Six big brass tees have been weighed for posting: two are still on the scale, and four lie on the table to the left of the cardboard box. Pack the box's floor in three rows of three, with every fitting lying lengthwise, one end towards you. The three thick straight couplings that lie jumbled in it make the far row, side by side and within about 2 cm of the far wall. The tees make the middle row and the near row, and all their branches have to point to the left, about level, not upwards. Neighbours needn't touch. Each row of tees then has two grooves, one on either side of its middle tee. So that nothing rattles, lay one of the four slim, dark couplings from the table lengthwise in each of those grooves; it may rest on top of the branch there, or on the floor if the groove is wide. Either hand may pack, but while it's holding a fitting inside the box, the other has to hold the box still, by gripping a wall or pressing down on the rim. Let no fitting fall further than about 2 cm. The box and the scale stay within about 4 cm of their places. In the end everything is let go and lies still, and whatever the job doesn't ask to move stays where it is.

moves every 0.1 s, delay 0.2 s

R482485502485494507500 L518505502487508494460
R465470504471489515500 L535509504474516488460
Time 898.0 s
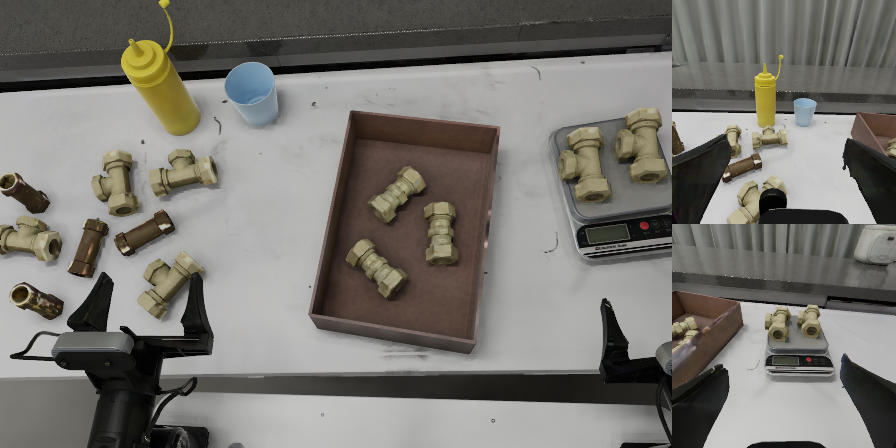C568 R569676295493532595599492510100 L427666301502514599600501498099

R454461512465489516500 L550512503463519486460
R460469514474495511500 L537507502473513490462
R455473519471498507500 L538510501470511492475
R444477524472504501500 L534515497470509495491
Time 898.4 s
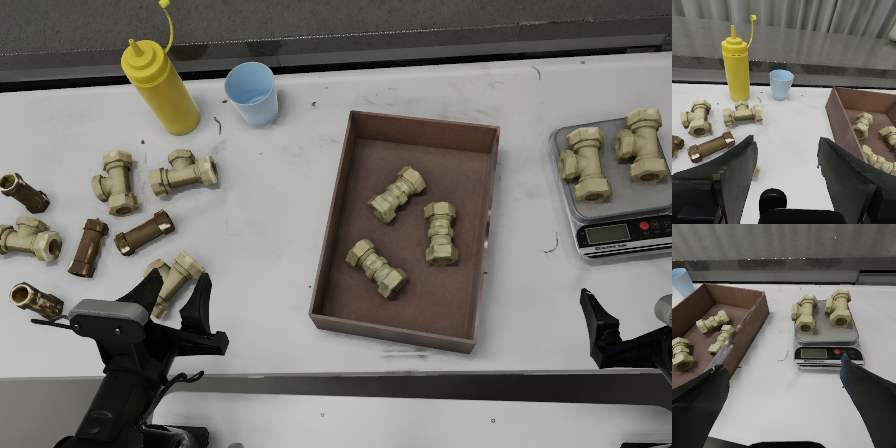C568 R557667297474557578597514522100 L439670302521543588598489482037

R460482520482506498500 L532513497474506499500
R483491511493506498500 L523507500484501503500
R478492514491506495500 L532508502478501506500
R455492518489507492500 L542511504477499512500
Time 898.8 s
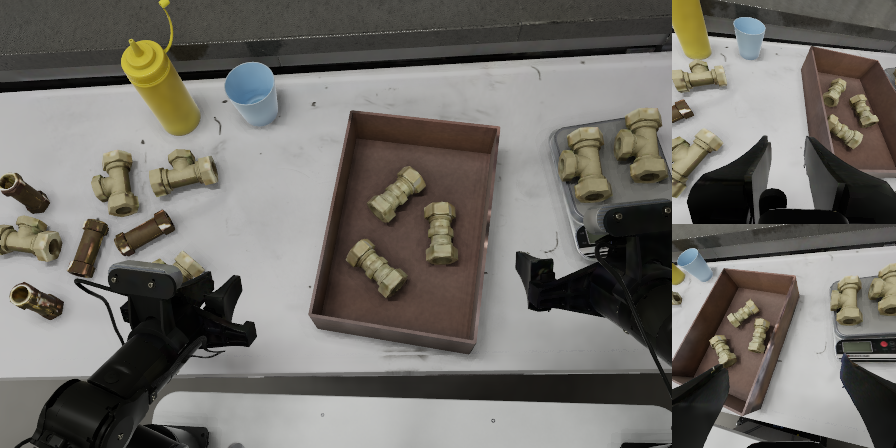C568 R542662303474574561596522515100 L449673300531565570595480477029

R435491520490509491500 L551515502477499517500
R434498514495511490500 L544515499485496518500
R438499508499512491500 L533512499493495518500
R452499503503511492500 L513506499498495513500
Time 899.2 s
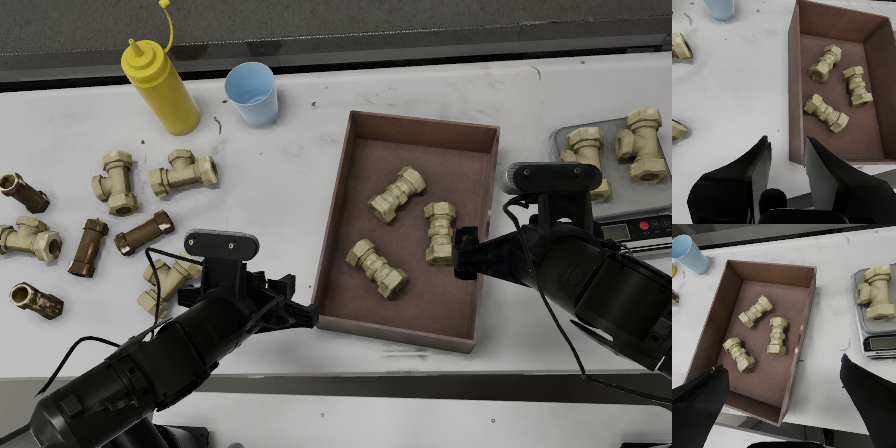C568 R524662308480583552598518508100 L465677301523582552597486479029

R463496502505511493500 L497501501501496510500
R487490503506508494500 L487498502501497507500
R505485505506506495500 L485497502502497507500
R516482507506504496500 L484496501502497507500
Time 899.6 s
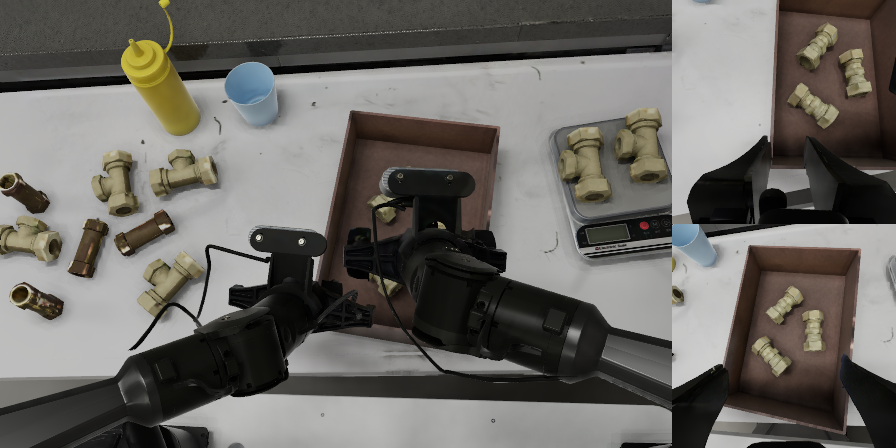C568 R501667308489586550599513500100 L474680300515586548598494481029

R519480508506504496500 L484496501502497507500
R519480508506504496500 L486497501501498506500
R519481508506503496500 L490497501501499503500
R517483507505503497500 L494497500
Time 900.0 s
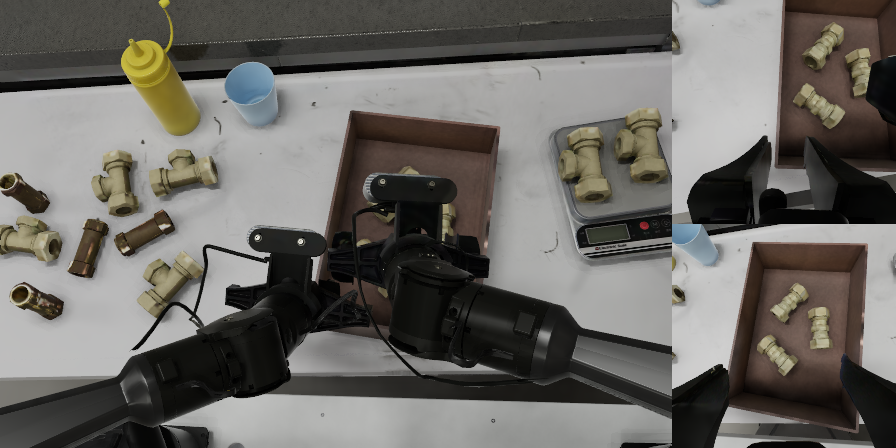C568 R499668308491586551599512498100 L473680300511587549598498482029

R513488504503502498500 L496498501
R508493502 L497500501
R504498501 L498501500
hold
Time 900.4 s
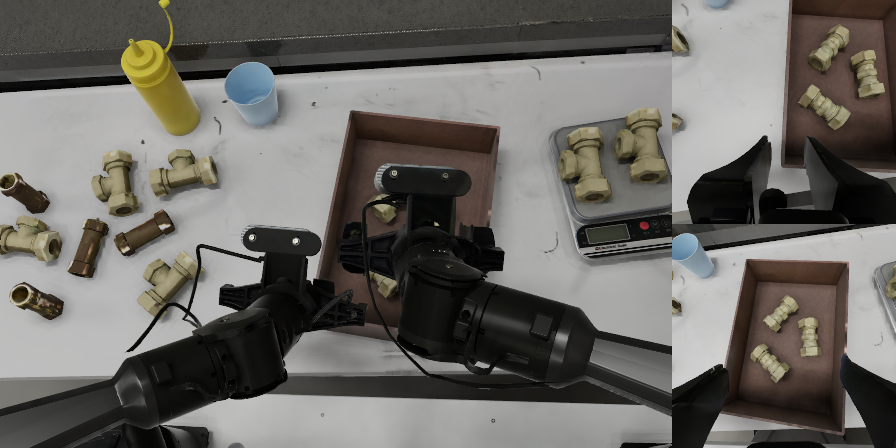C568 R503663310494584555599510496100 L471679300510586550598499483029

hold
hold
hold
R498497509497508505460 L499521501
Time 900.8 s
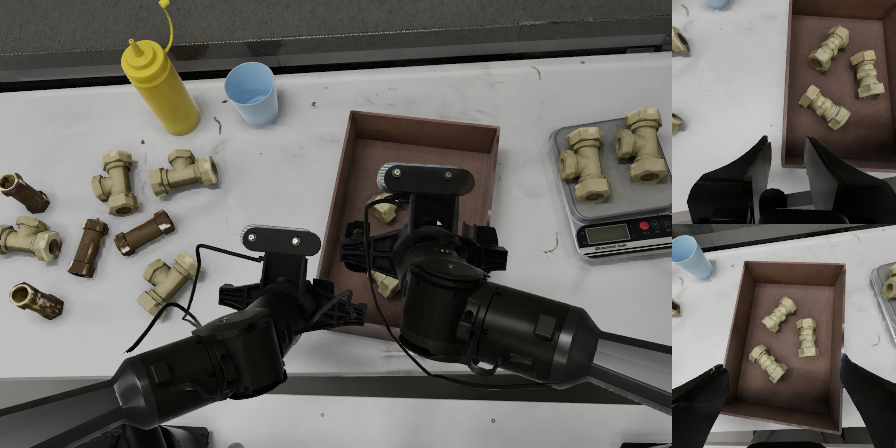C568 R504663310494583555599509496100 L471679300510586550598499482029

R495494517494515510460 L500542502499501501500
R491517533487526512474 L503546507
R487543543480533512493 L506541512
R485563546478534512500 L506523510
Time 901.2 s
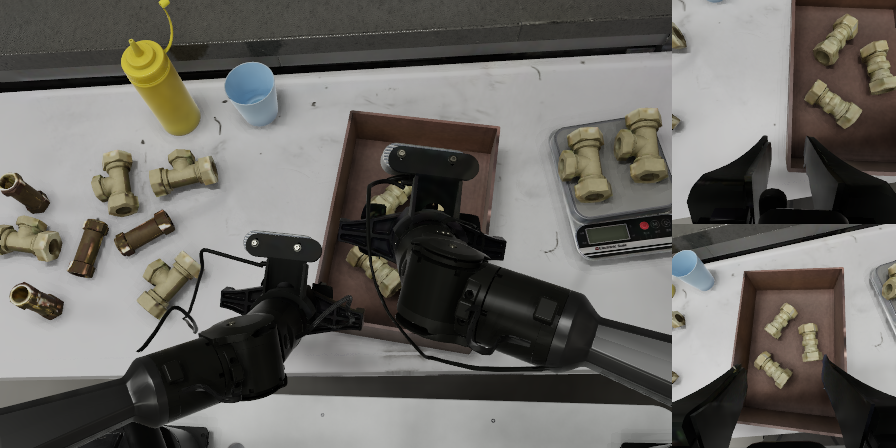C568 R503661314494584554598515487064 L470686301508586550598501481029

R484569544480533513500 L504512505
R484559536483531513500 L501505501
R483547531486529513500 L500504499
R487525517491520511500 L500504498
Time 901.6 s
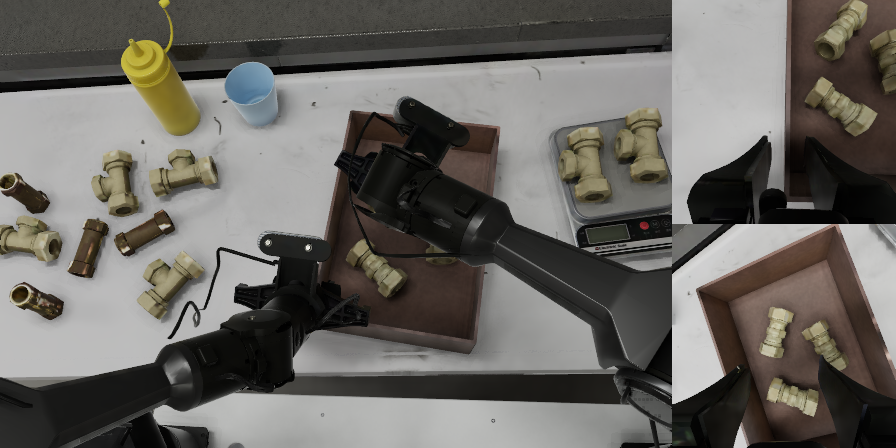C568 R500684332504594534581517444060 L471693304510586550598501480029

R491508505495511508500 L500504498
R494498497497505506500 L500503499
R494494496498503505500 L500502499
R495494495498502504500
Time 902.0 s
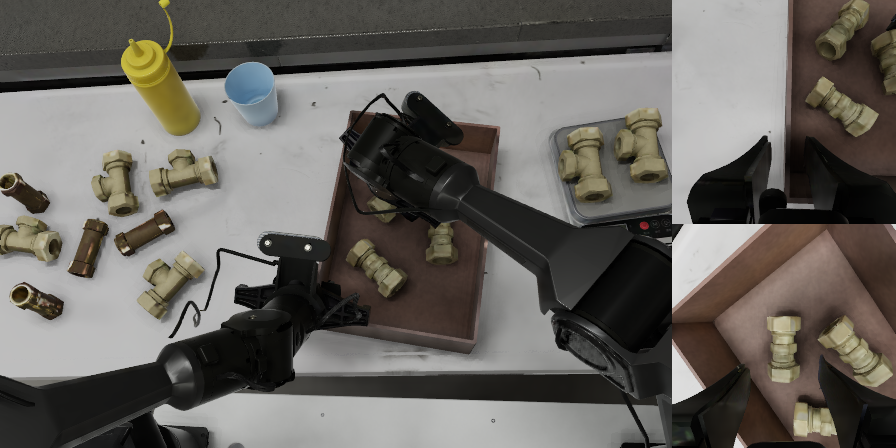C568 R499692337503596528571517432060 L471694304510586550598500481029

R495495495498502504500
R497495496499502503500
R498495498499501503500
R499496499
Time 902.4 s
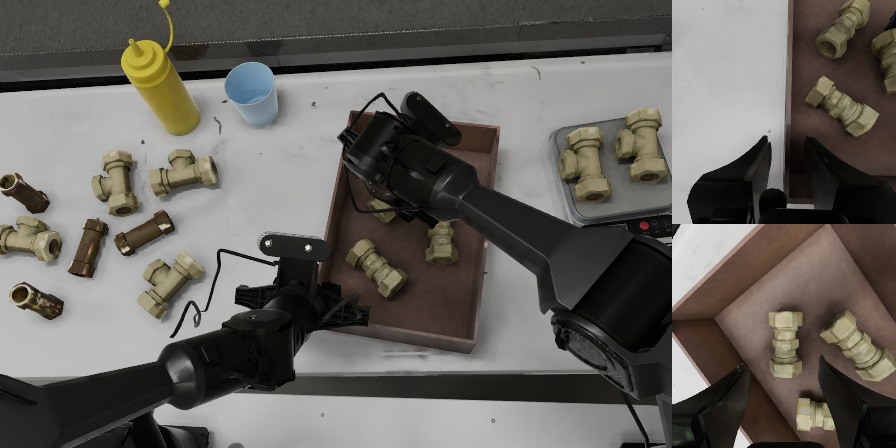C568 R497691337501596526570518431060 L471694304510586549598500481029

R500497499
hold
hold
hold
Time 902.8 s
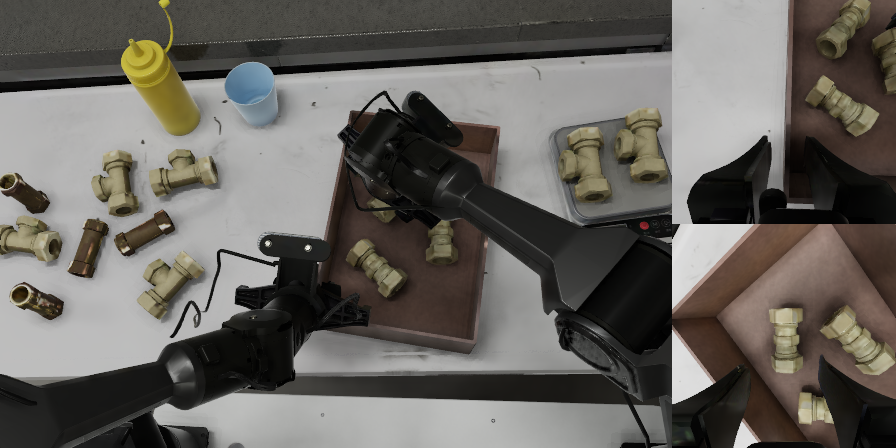C568 R497690336500597526568519430060 L471694304510587549598500481029

hold
hold
R498522502499500499500 L500500500500500501472
R496543505499501498500 L500500500500500501472
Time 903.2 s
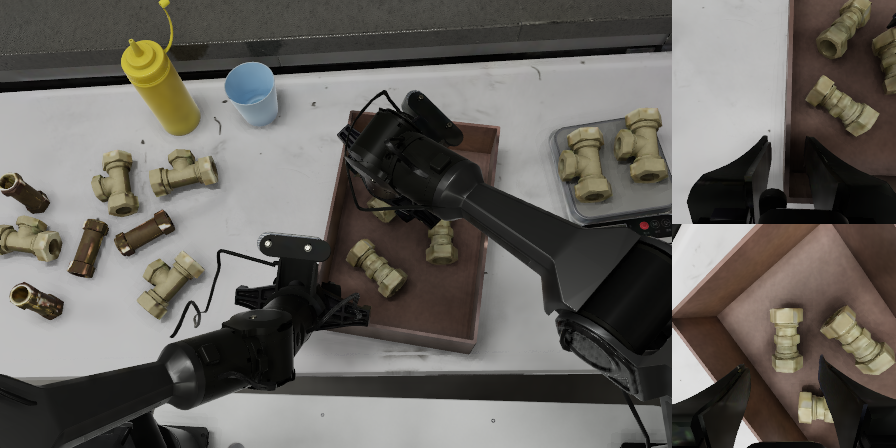C568 R497690336499597526569519430060 L471694304510587549598500481029

R496551507 L500500500500500500486
R498551508
R500531507
R500515505
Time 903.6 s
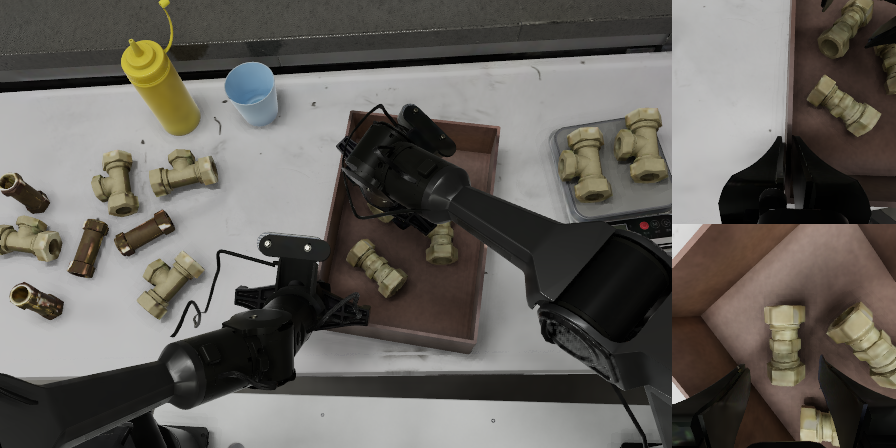C568 R496701337501597524569517429060 L471695304509587549598500482004

R500506503
R500504502
R501504502
R501504502
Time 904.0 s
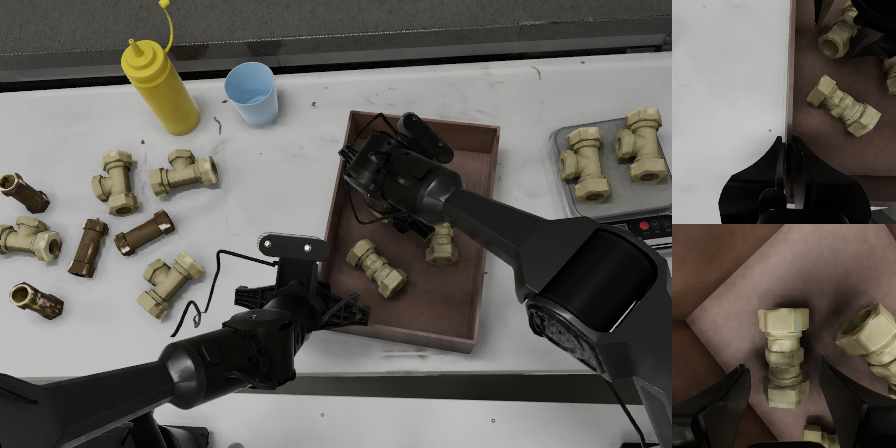C568 R496706338501597524569517429060 L471695304509587549598500482004

R501504501
R501503500
R500502500
hold
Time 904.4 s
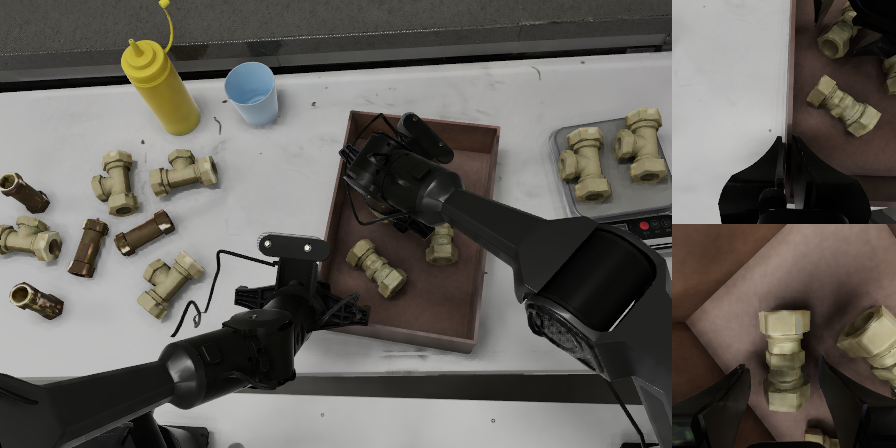C568 R496706338501597525568518429060 L471695304509587549598500482004

hold
hold
hold
R499499500500500500460
R500499500500500500460
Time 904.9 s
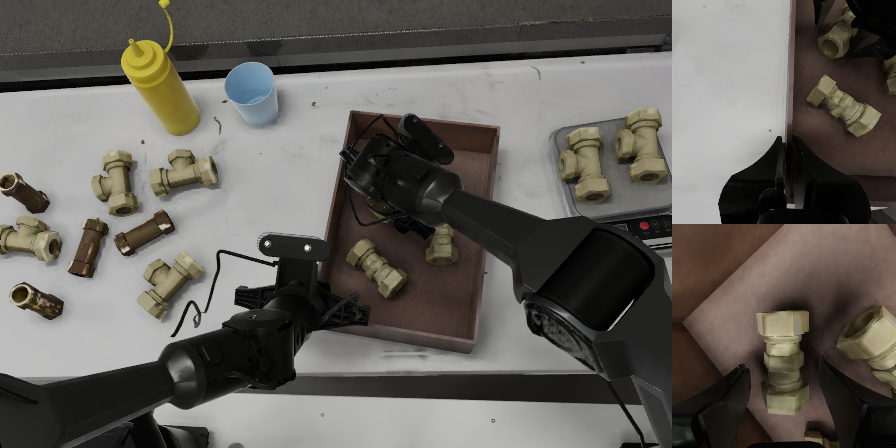C568 R496707338501597525568517429060 L471695304509587549598500482004

R500499500500500500460
R499499500500500500460
R500499500500500500460
R500499500500500500460
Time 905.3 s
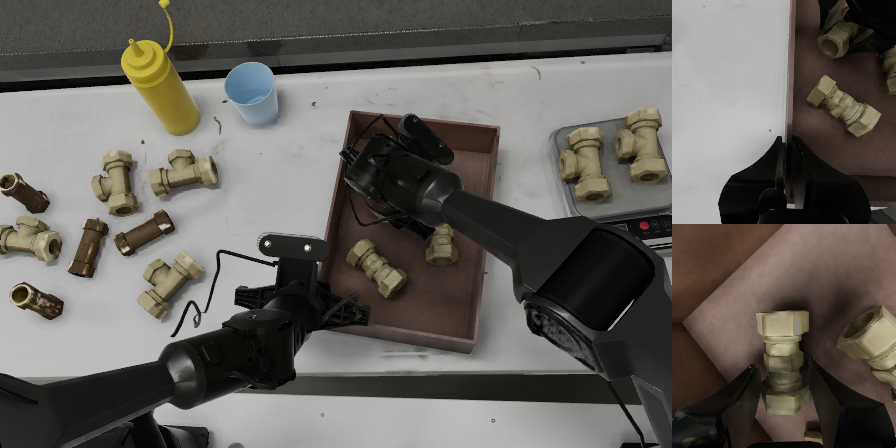C568 R496707338501597525568517429042 L471695304509587549598500482004

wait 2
R499488502499495500490
R499476503499491500490
R495468513499477500490
R492464522500466500490
R489462528502457501490
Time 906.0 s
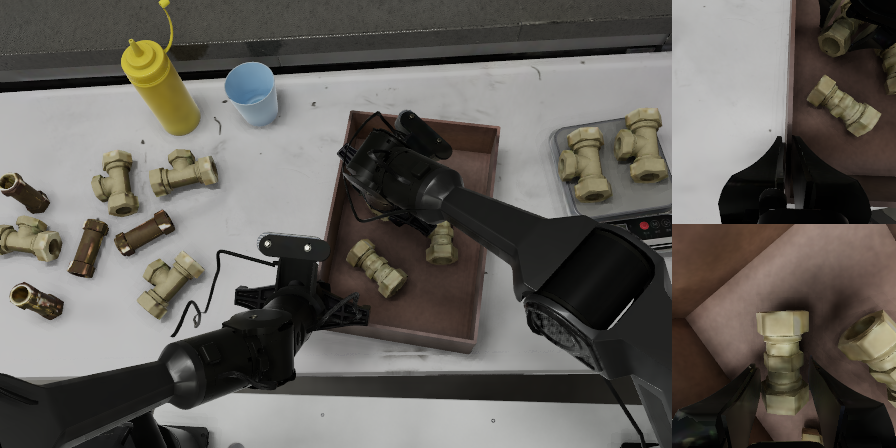C568 R496704339501597523575514436042 L471695304509587549598500482004

R489466529502454501490
R492477518501468502490
R494485508501483502490
R495489502501494503490
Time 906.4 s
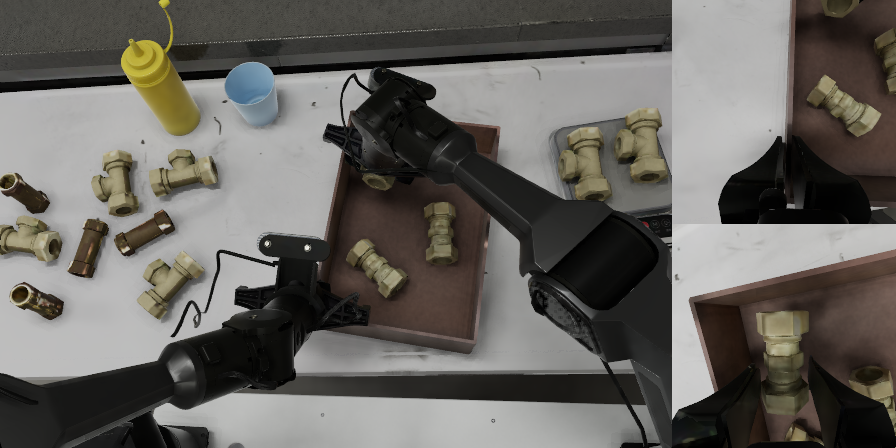C568 R494696347492597521595514471042 L471695304509587549598500482004

R493490500501498504490
R493489501501499504490
R493488501501499504490
R494489502502499504490
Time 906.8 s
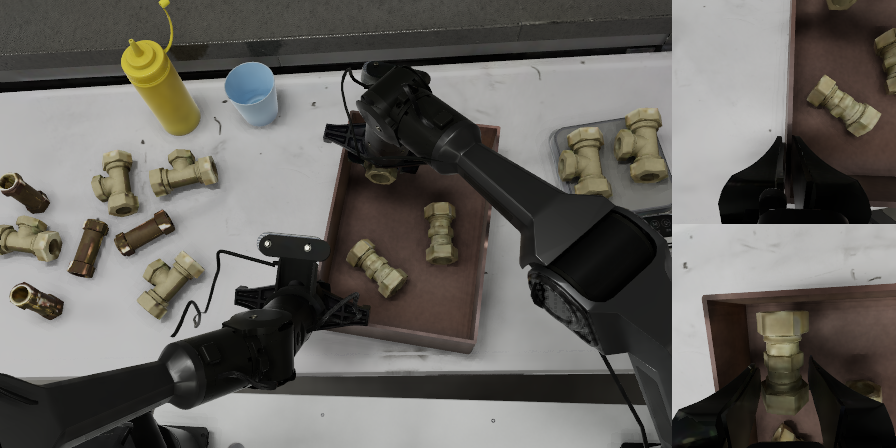C568 R495696348491598519597513480042 L471695304509587549598500482004

R496492501501500503490
R498494501
R498496502
R499497502
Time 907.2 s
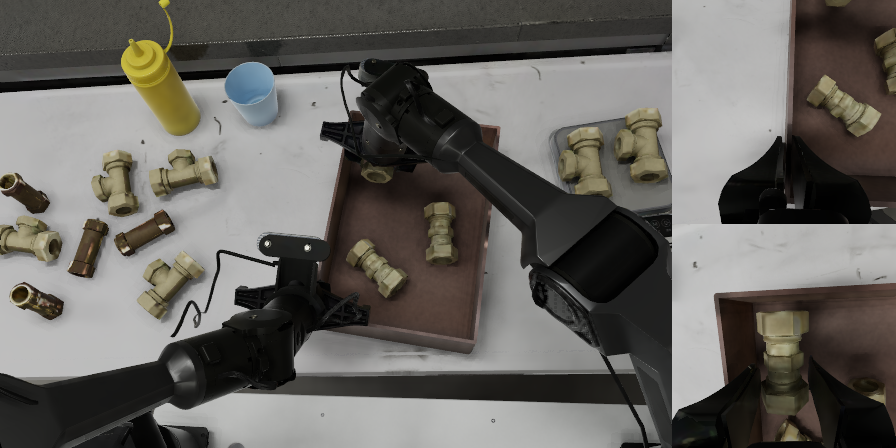C568 R493694348489598519597515481042 L471695304509587549598500482004

R500498502
R500498501
R500499502
hold
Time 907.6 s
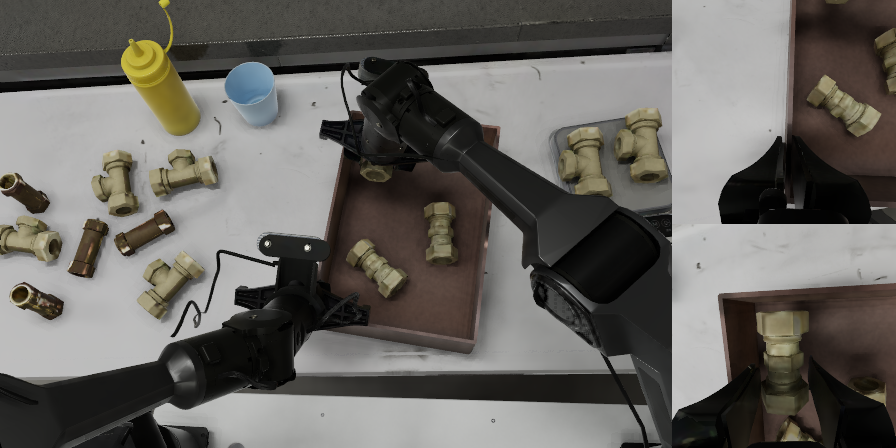C568 R493693348488597519597516481042 L471695304509587549598500482004

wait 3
R497518503
R494536506501499501490
R496544505
R499546501
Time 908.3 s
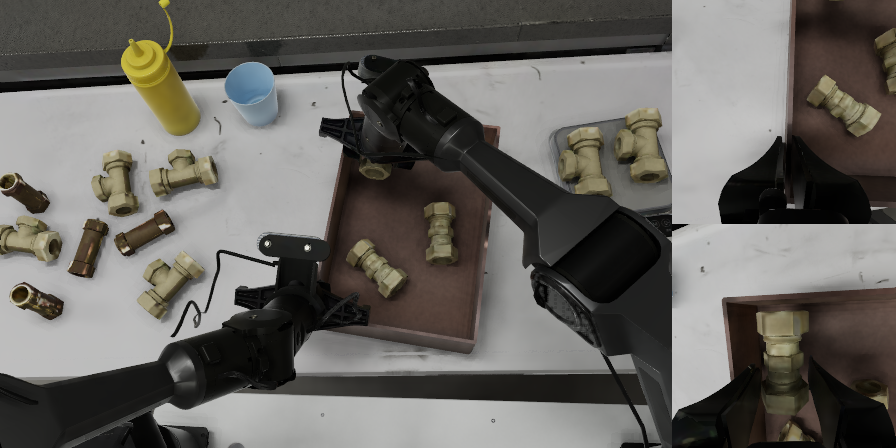C568 R492695350486597522596518481042 L471695304509587549598500482004

R502531498
R502516498
R502507498
R502505498
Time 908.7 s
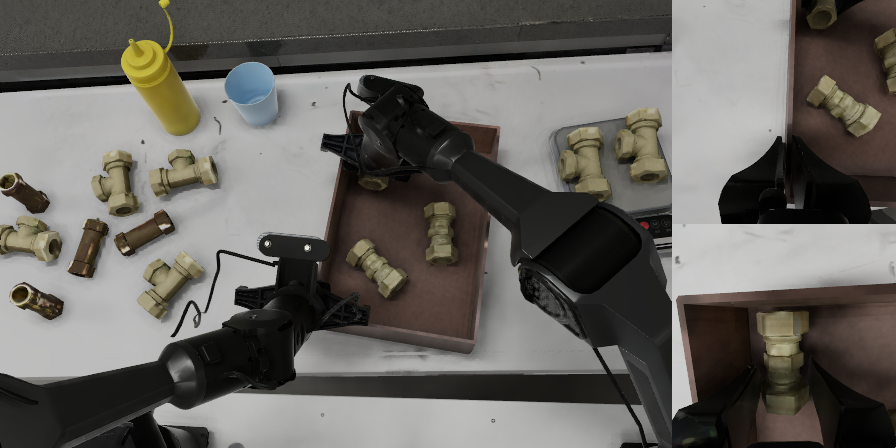C568 R491705350486597521597518482042 L471695304509587549598500482004

R502505498
R502504498
R502503499
R501503499
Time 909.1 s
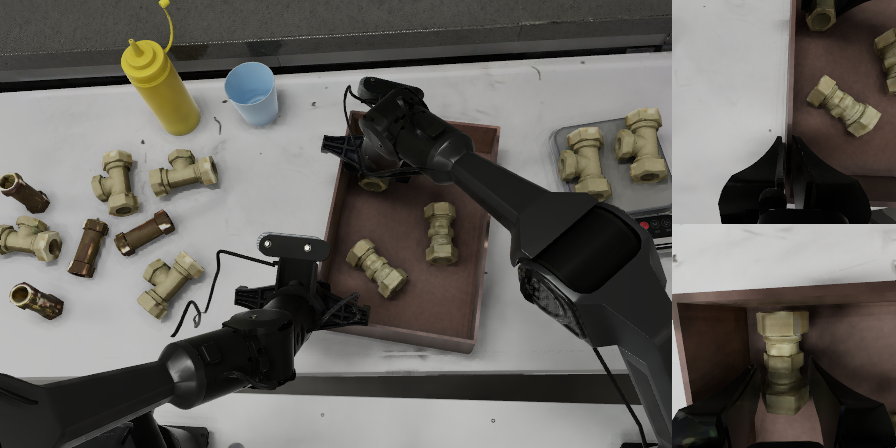C568 R492706350486597521597518482042 L471695304509587549598500482004

hold
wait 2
R500500500500500499514
R500500500500500499508
R500500500500500499506
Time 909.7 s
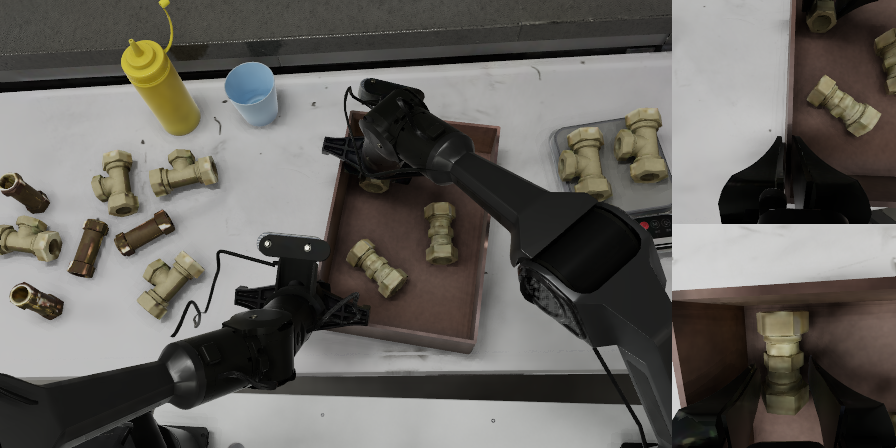C568 R492707350486597521597518482043 L471695304509587549598500482004

hold
R501502499
R501502498
R501502498
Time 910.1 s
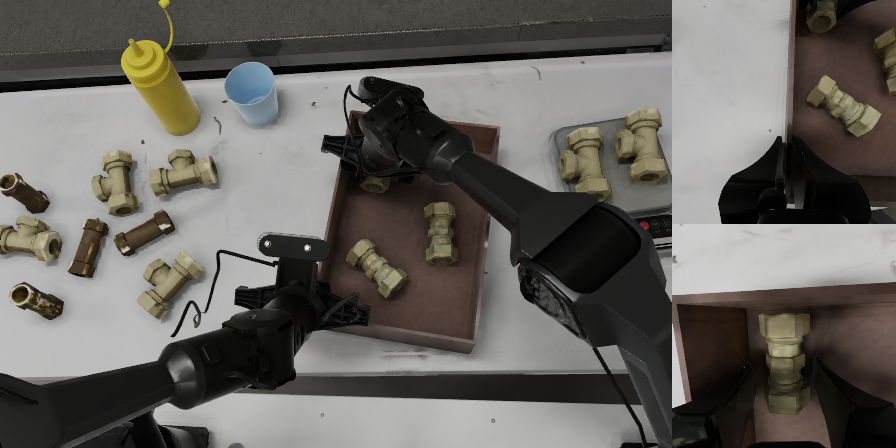C568 R492706351486597521597518482050 L471695304509587549598500482004

R501502498
R504489496
R507475494
R516470481498489500500
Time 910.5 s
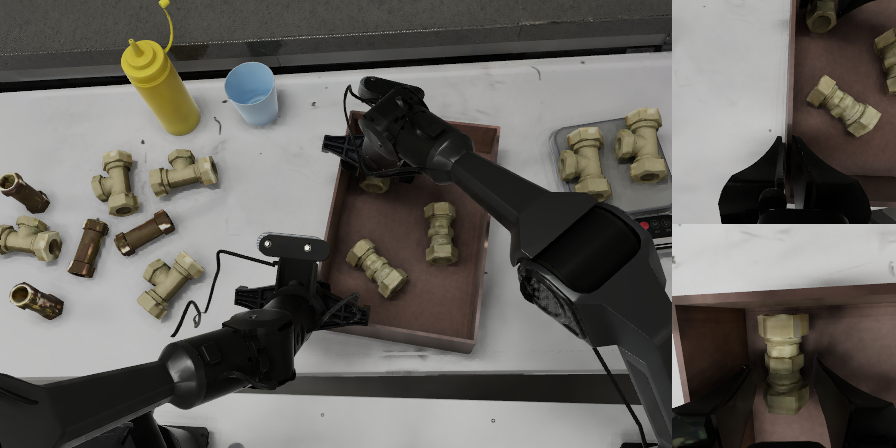C568 R492706350487597521597517481050 L471695304509587549598500482004

R523469470496478500500
R524477450494465500500
R522485437493458500500
R513491430493453502500
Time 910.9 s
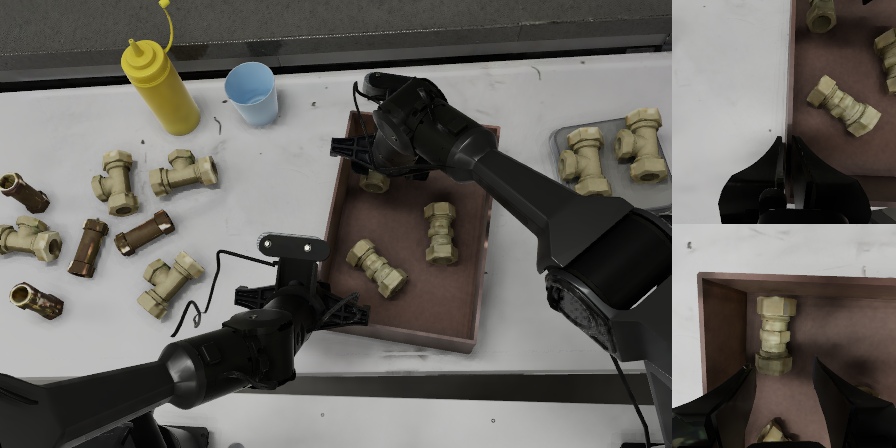C568 R498695342484597516599516500050 L471695304509587549598500482004

R505495429493451503500
R493498439493453504500
R484501448492456504500
R486504465493472503500
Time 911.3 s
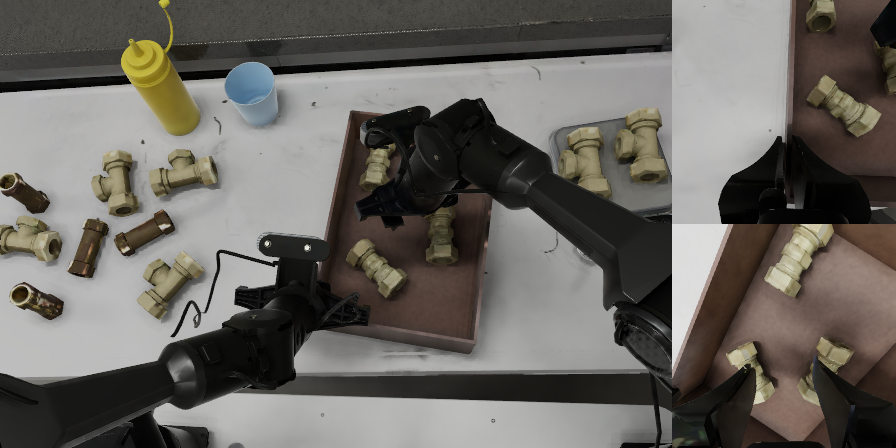C568 R501691325478598503588519544050 L471695304509587549598500482004

R491505478494486502500
R495506487495495501500
R497506490495498501500
R497506491494499501500
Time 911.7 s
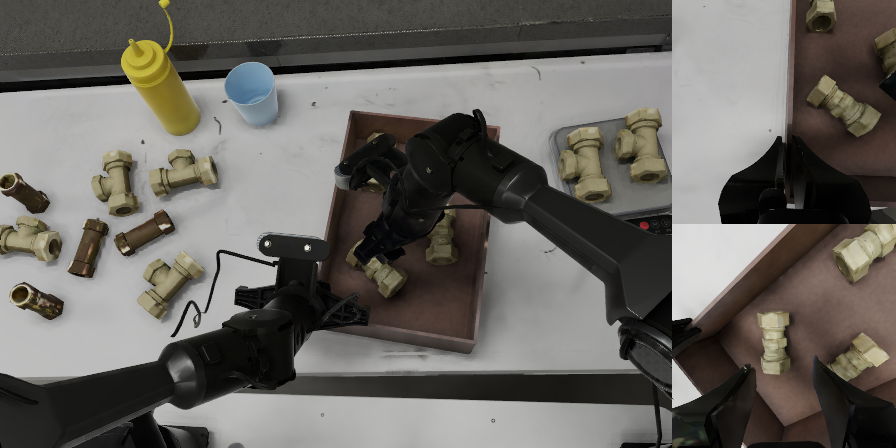C568 R498690316476597493570522568050 L471695304509587549598500482004

R497506491494500501500
R498506492495500500500
R499505495497500500500
R500503497
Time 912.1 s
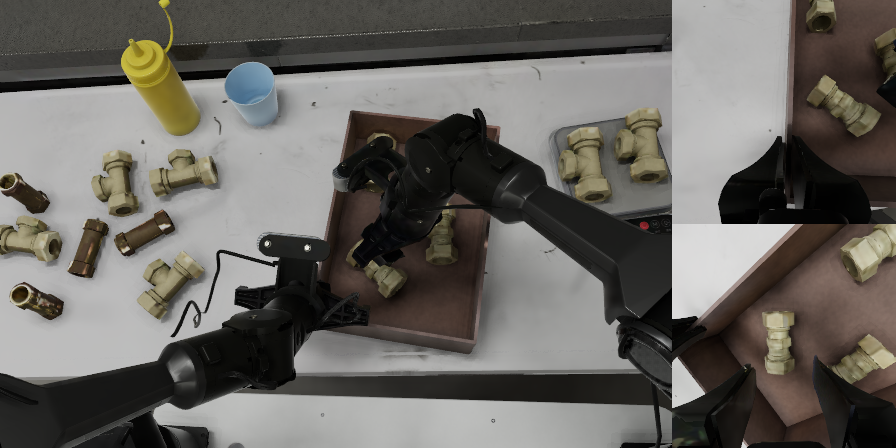C568 R497690315475596491569524568050 L471695304509587549598500482004

R500502498
R501501498
R501501499
R501501499
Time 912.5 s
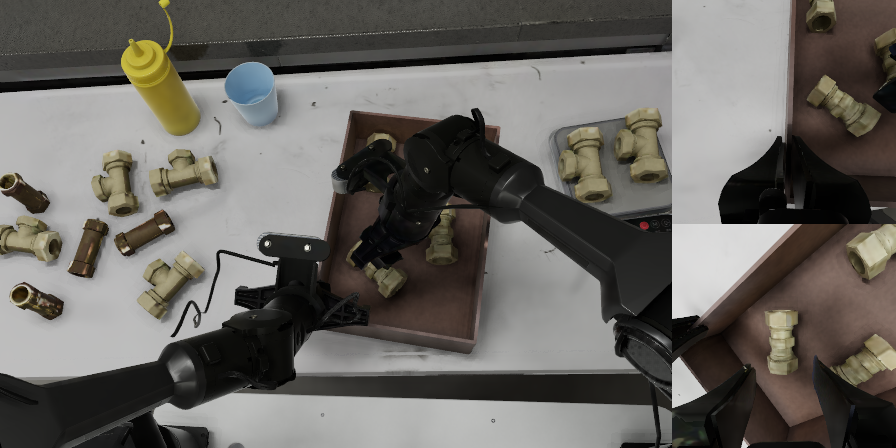C568 R497691314475596490569525568050 L471695304509587549598500482004

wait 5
R497520496500500500508
R494541491500500499508
R491546492500500500505
R489542495
R491523500
R493509502
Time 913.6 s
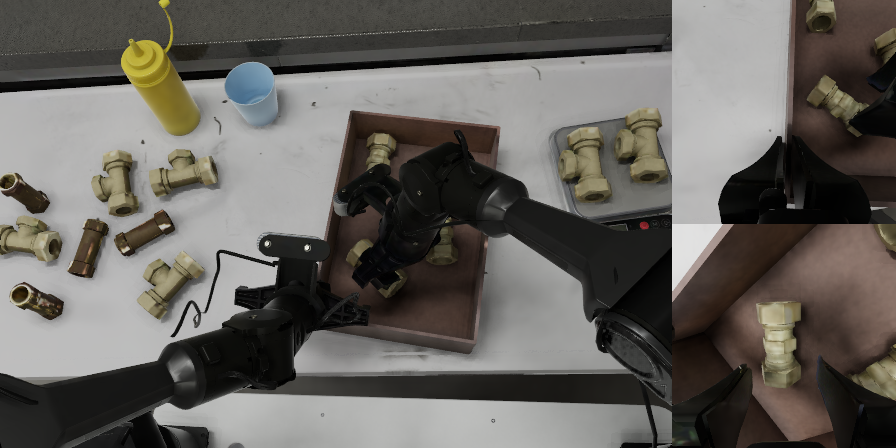C568 R496704310477596487570526567057 L471695304509587549598500482004

R495501503
R497499502
R497499502
R497499502
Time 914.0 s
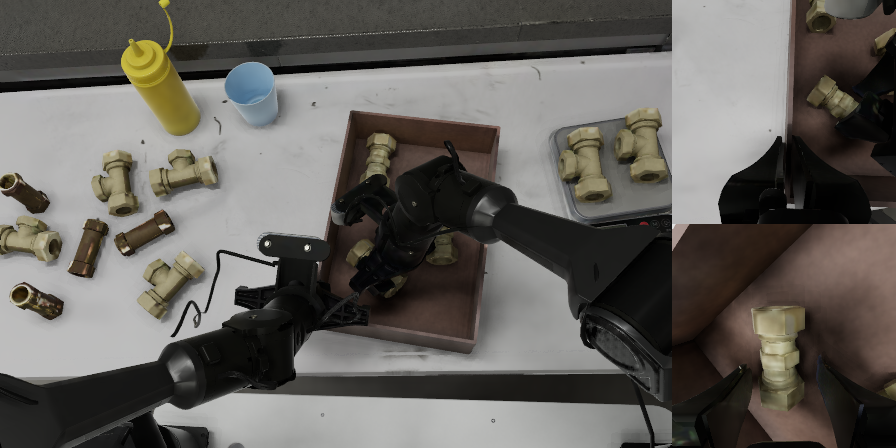C568 R495707310476596487570526567057 L471695304509587549598500482004

R498499502
R499499501
hold
hold
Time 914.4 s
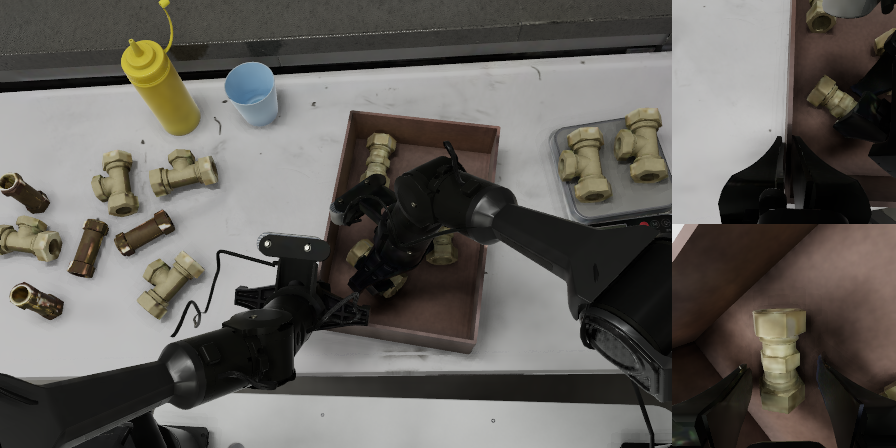C568 R494707311476596488569526567057 L471695304509587549598500482004

hold
R500499500500500500460
R500499500500500500460
R500499500500500500460
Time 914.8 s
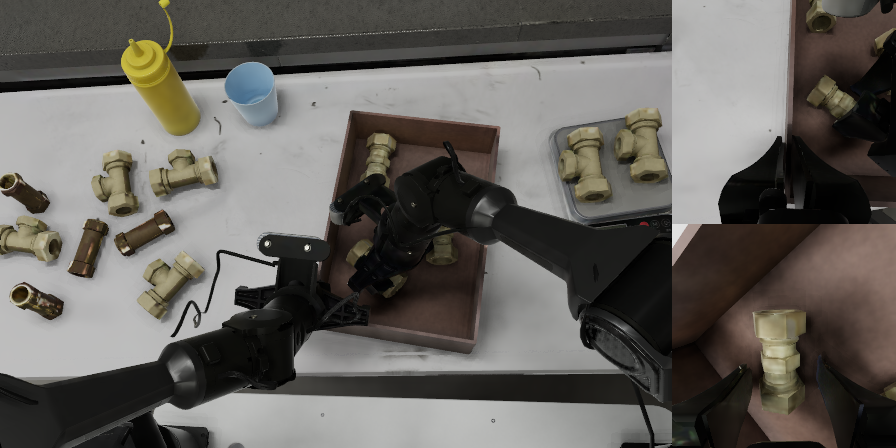C568 R494707311476596488569526567051 L471695304509587549598500482004

R501500501500500499460
R501500501500500499460
R501500501500500499460
hold
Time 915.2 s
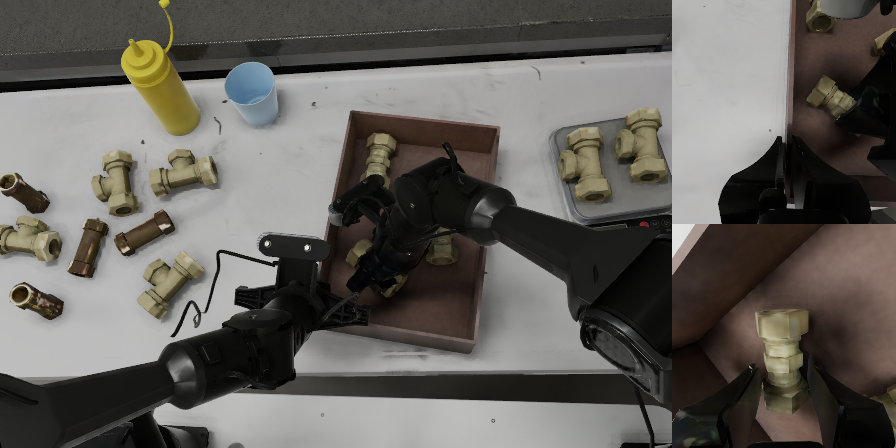C568 R494707310476596488569526567041 L471695304509587549598500482004

hold
R500488504501502500490
R500476507501504500490
R504468527501517500490
R507461547501529501490
R513462565502540502490
R518465572502545501490
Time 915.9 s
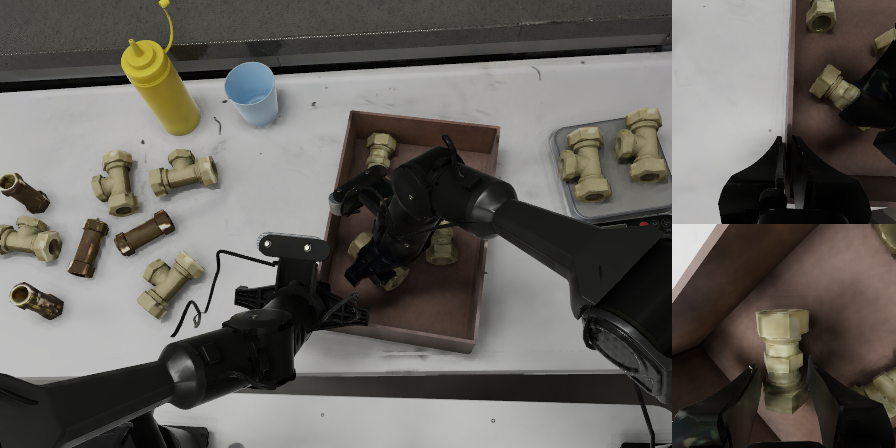C568 R495702314477597490576524561041 L471695304509587549598500482004

R521473569501545501490
R522478564501545502490
R518488546502540503490
R515495531503536504490
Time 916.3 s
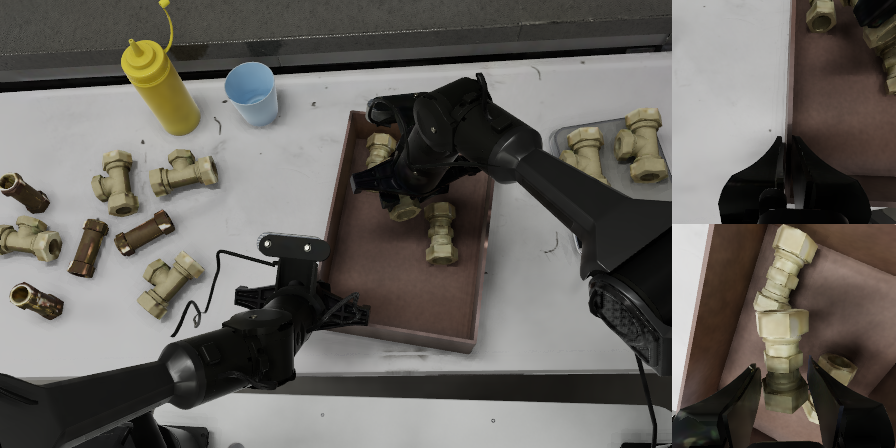C568 R501694336476597502596523518041 L471695304509587549598500482004

R507496519503523503490
R502494512504512503490
R499490509505504503490
R499490509505501502490
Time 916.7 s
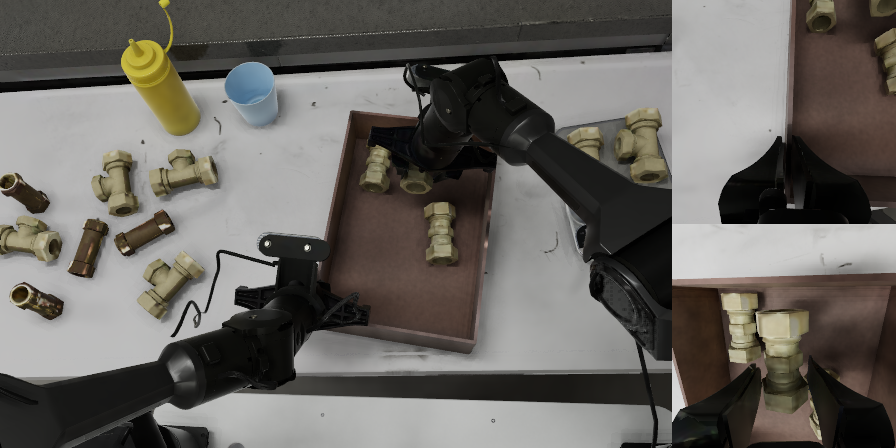C568 R506695343479597509596523482041 L471695304509587549598500482004

R499489509505501502490
R499489508505501502490
R499489508505501502490
R499491506504500502490
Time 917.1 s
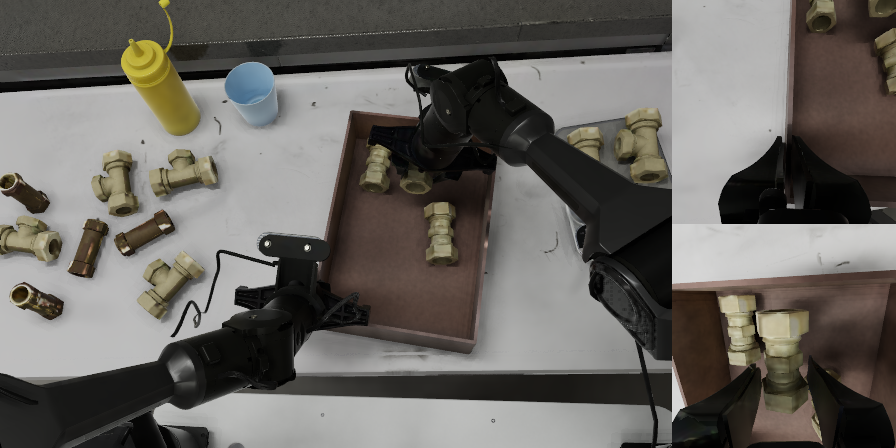C568 R506695344479597510595523481041 L471695304509587549598500482004

R500494504
R500497502
hold
hold
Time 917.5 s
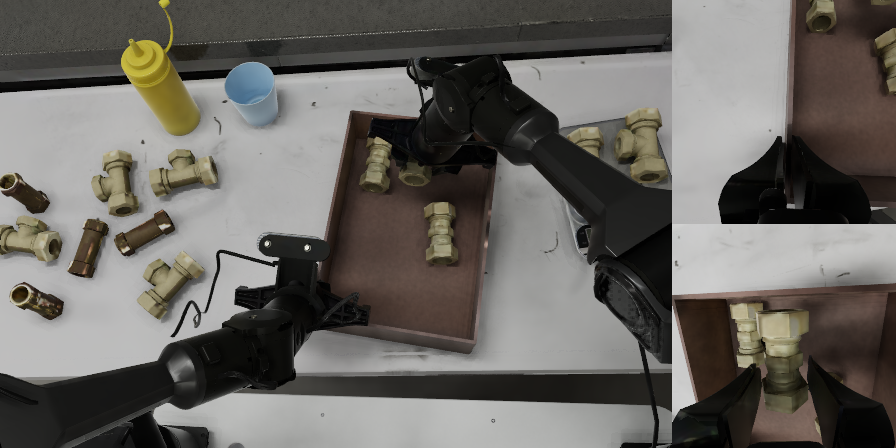C568 R506693346477596513595525481041 L471695304509587549598500482004

hold
R500518503
R500536506
R500543505
R501544502
R500528499
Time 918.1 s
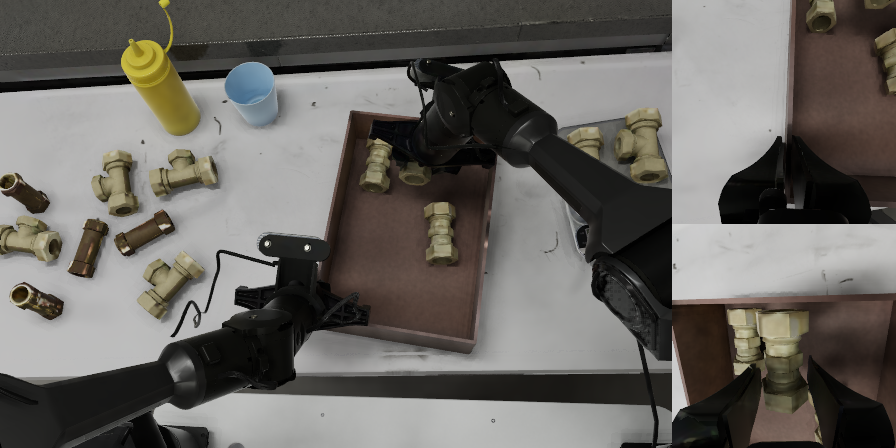C568 R506697347477596515595526483041 L471695304509587549598500482004

R498513499
R498505499
R499504499
R499504498
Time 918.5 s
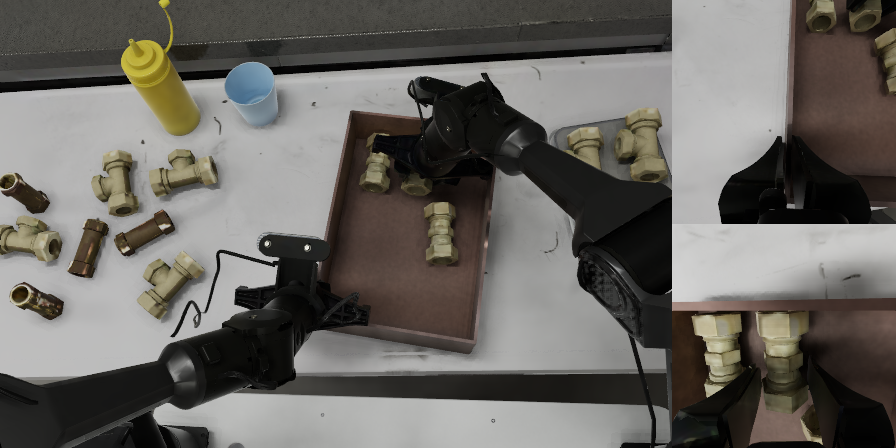C568 R507706347478596515595525483041 L471695304509587549598500482004

R499504498
R499504498
R500503498
R500503499
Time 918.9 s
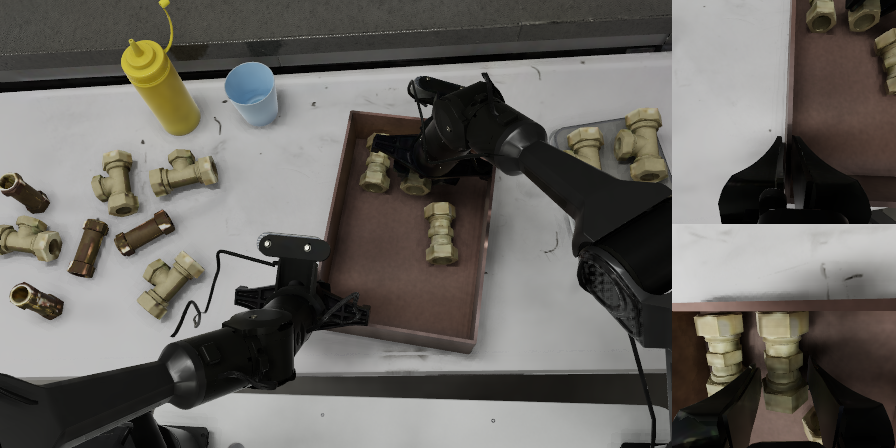C568 R506706347477596514595525483041 L471695304509587549598500482004

hold
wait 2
R500500500500500500514
R500500500500500500510
R500500500500500500508
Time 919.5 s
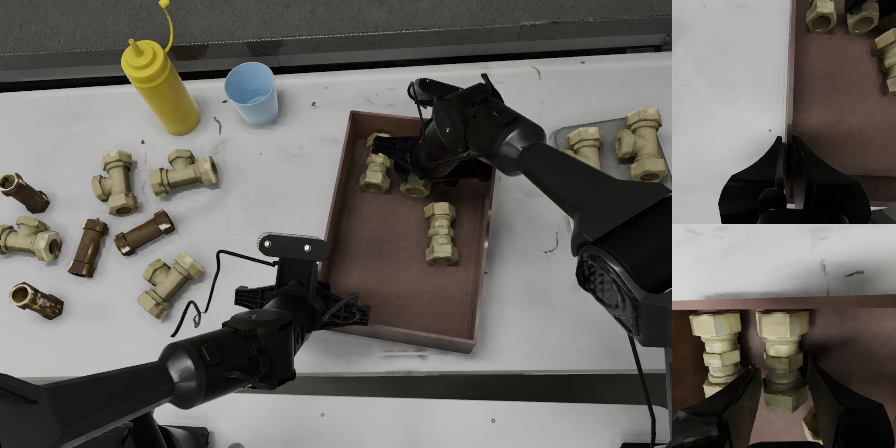C568 R506706347477596514595525482041 L471695304509587549598500482004

hold
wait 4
R504484496501500498500
R507467493502499495500
R511461473506495484500
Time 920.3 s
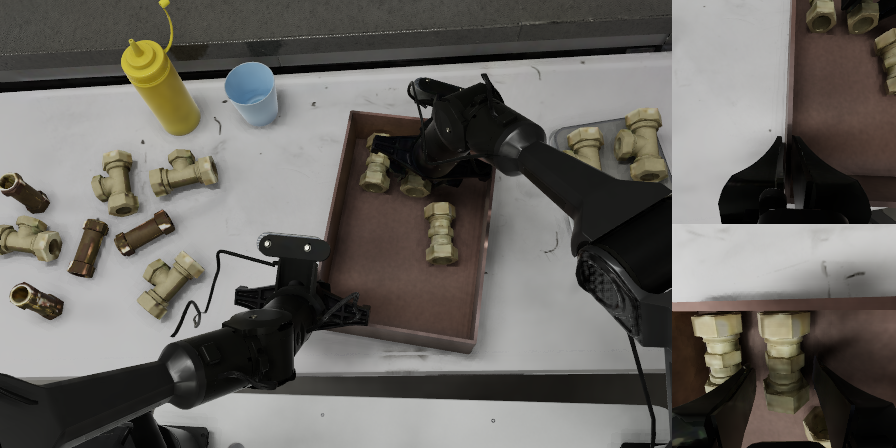C568 R506706347477596514595526482050 L471695304509587549598500482004

R514463456510491473500
R514474447512489467500
R517486448513489464500
R516495469509493474500
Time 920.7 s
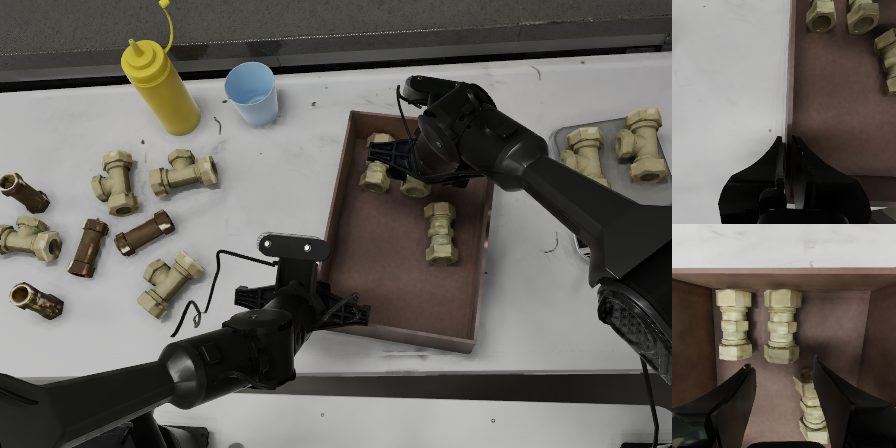C568 R508692336495597522599507492050 L471695304509587549598500482004

R514500487505498484500
R513502500503500491500
R513503502502501493500
R512503501501500494500
